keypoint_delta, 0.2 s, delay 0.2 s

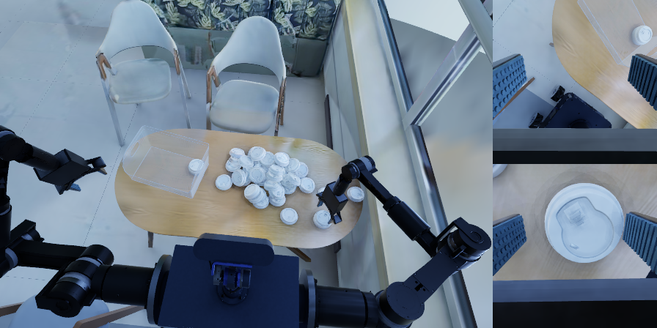R 380 1247 541, 0 100 -2, 40 -2 -91, 81. L -478 869 487, 4 95 31, 81 -21 54, 84. Camera 1296, 2 84 54, 100 -3 0

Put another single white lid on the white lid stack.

R524504588509498511492500495
